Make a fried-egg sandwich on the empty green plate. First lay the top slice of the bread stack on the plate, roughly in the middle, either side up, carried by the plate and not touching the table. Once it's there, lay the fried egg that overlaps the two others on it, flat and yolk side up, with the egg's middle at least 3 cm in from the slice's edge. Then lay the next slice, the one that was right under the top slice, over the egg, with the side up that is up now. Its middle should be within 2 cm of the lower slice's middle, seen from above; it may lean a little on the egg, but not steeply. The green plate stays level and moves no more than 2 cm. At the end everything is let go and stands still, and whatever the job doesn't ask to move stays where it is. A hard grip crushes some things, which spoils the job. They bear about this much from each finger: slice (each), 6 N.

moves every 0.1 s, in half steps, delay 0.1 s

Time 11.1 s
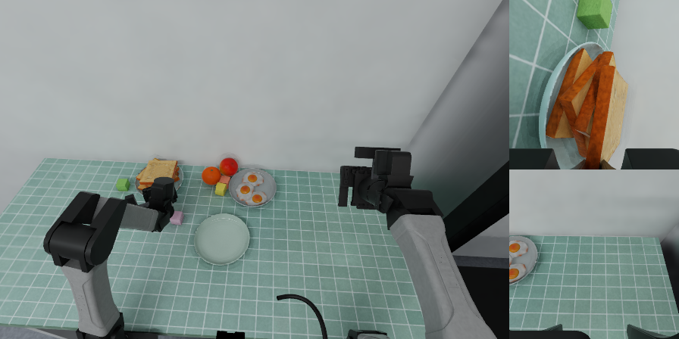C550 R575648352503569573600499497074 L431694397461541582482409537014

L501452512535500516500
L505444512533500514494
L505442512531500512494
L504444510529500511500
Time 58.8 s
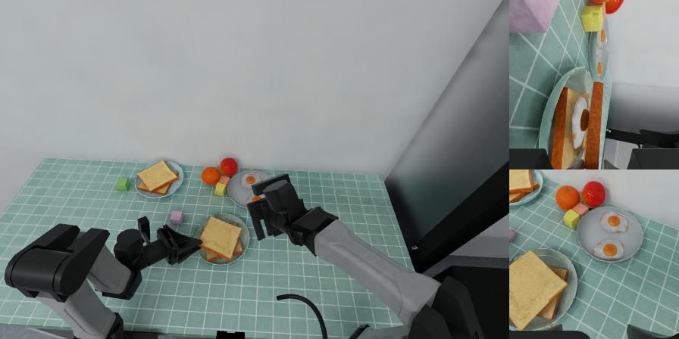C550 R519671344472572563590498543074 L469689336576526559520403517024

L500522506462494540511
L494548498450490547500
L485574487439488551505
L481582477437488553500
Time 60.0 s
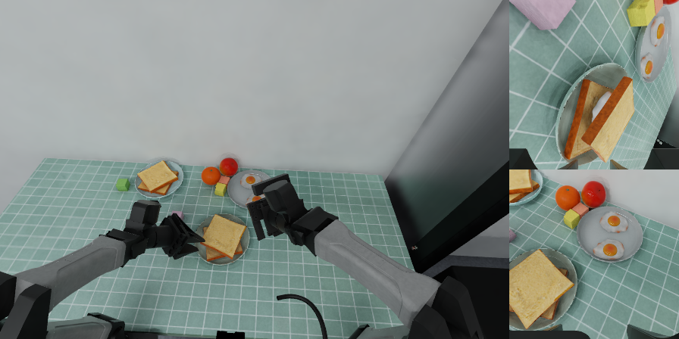C550 R519671344472572563590498543074 L465685334555571544554429545036

L458462466492496506500
L474484467490498504500
L487506471486500503500
L489510477486500503500
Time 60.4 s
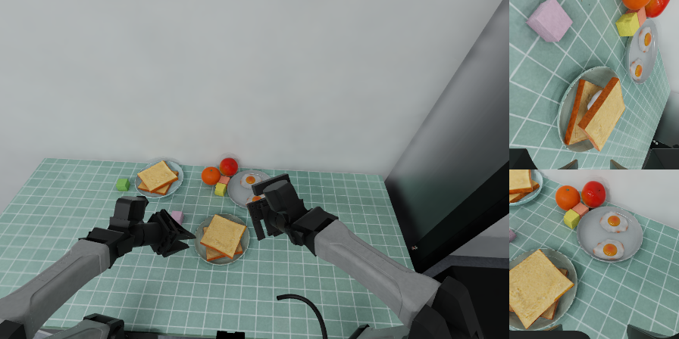C550 R519671344472572563590498543074 L462681332554572544555430546036

L489506483490498503500
L489504489494498502500
L492502492
L494498496
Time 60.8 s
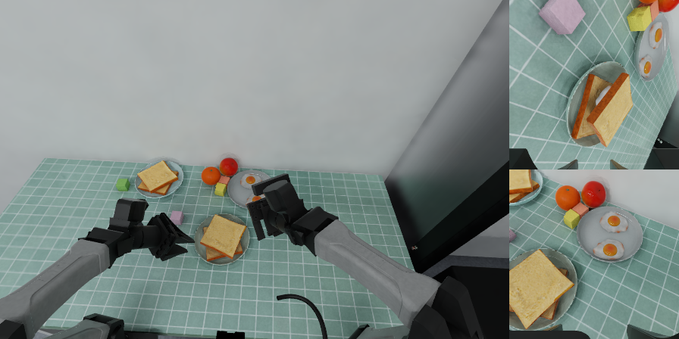C550 R519671344472572563590498543074 L462682330553574541556432548036

L498496498
L498496500
hold
hold
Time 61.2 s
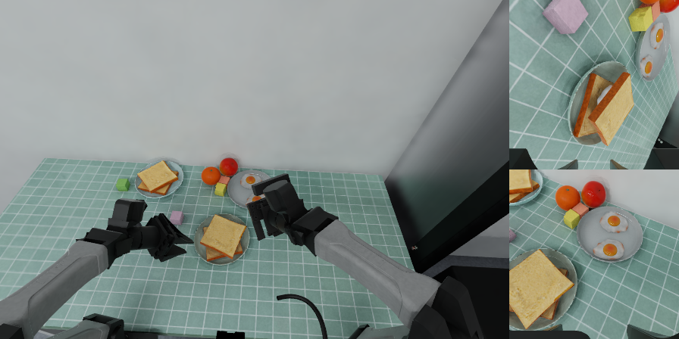C550 R519671344472572563590498543074 L461682330553574542556432548036

hold
hold
hold
hold
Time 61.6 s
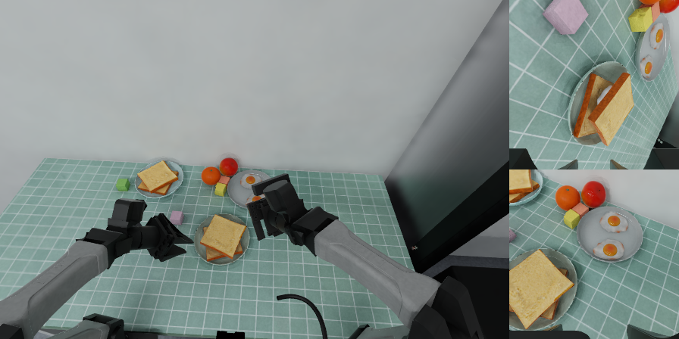C550 R519671344472572563590498543074 L461682330553574542556432548036

hold
hold
hold
hold
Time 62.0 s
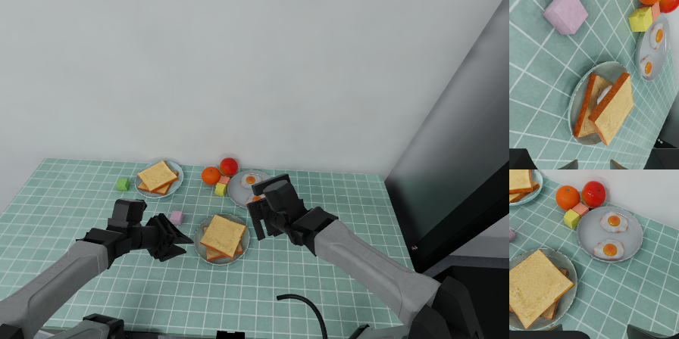C550 R519671344472572563590498543074 L461682330553574542556432548036

hold
hold
hold
hold
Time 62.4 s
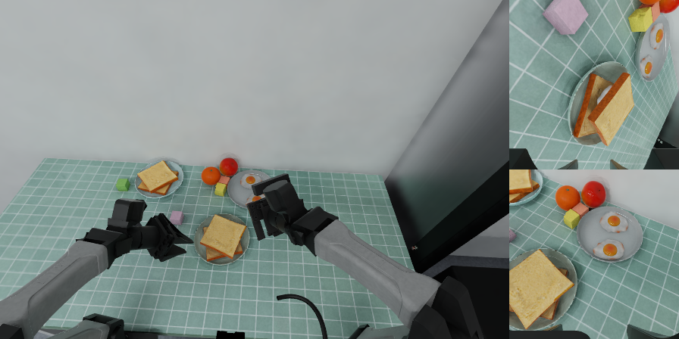C550 R519671344472572563590498543074 L461682330553574542556432548036

done
